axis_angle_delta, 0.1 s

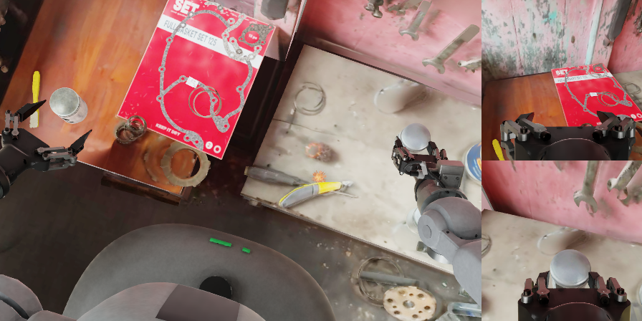R 516 -270 65, 62 19 -76, 28 -96 -1, 55. L 301 346 262, 79 -20 -58, -24 -97 1, 97. Camera 167 -20 1273, 16 6 -99, 33 -94 0

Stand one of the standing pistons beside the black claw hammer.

right position: -0.2 -0.1 -1.0; rotation: -0.39 -0.19 0.90 0.2; gripper: 1.4
